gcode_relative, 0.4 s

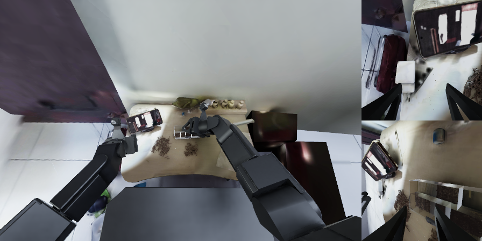R 539 -5 50, 22 68 -70, 9 -72 -68, 39. L 475 244 66, 56 0 -83, 10 -99 7, 62. Base. Camera 220 23 697, 49 0 -87, 1 -100 0

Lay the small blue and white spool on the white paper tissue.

T1 G91 G1 X-0.2 Y-0.6 Z9.8 A-0.8 B1.0 C-0.2 S39.4
T2 G91 G1 X-4.0 Y22.3 Z-7.4 A3.3 B-0.4 C1.1 S64.1
